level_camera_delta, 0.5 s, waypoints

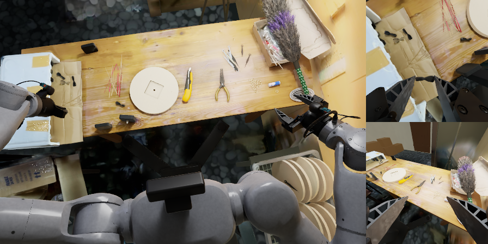R 340 762 212, -45 58 67, 83 1 55, 82. L -461 882 216, 7 98 16, 92 -1 -39, 40. Camera 1287, 0 98 19, 100 0 0

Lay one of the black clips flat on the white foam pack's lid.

L396506499500498500460
